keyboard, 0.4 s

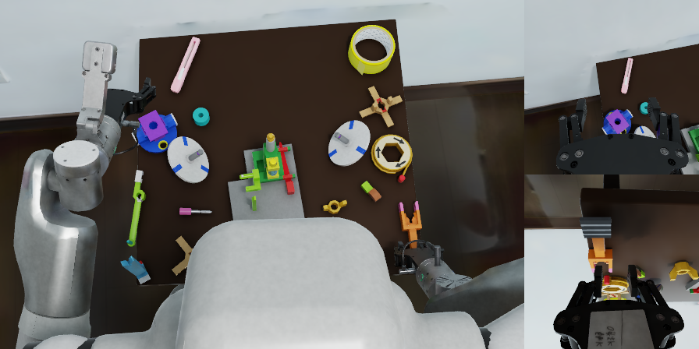R 283 1224 216, -4 88 48, -100 0 -8, 29. L -228 987 447, 6 59 81, 100 2 -9, 70. Camera 1291, 0 96 28, 100 0 0

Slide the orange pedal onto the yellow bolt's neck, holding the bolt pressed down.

R> d10 f6 s5 i1
